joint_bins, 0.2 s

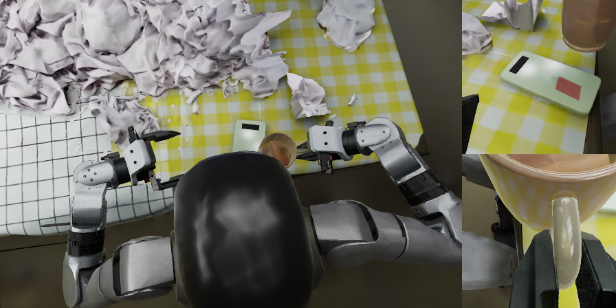R joints 24 -70 -15 -30 31 11 66, 148 -156 110, 9 73 -68, 99 -15 -2, 10. L joints 5 48 13 -33 -31 23 -71, 183 85 151, 16 -93 -34, -98 -18 1, 82. Camera 47 11 755, 19 -4 -98, -18 -98 0

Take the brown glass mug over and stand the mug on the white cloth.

110 124 144 124 129 136 123 0 118 127 117 134 130 127 125 255
